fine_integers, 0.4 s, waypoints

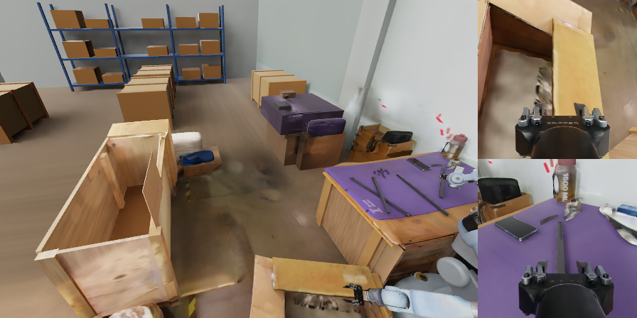R 557 -468 704, 54 -68 -49, -78 -62 0, 55. L 83 660 439, 54 24 -80, 83 -30 47, 56. Camera -421 1371 1718, 83 -18 -53, -22 -98 0
55692,-46838,70424,21547,-10411,12538,5517,8313,65961,43853,22379,17578,9070,5600

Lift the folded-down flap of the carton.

56576,-47895,65318,21552,-10416,12546,5533,10556,65227,37157,19813,16426,10079,5517
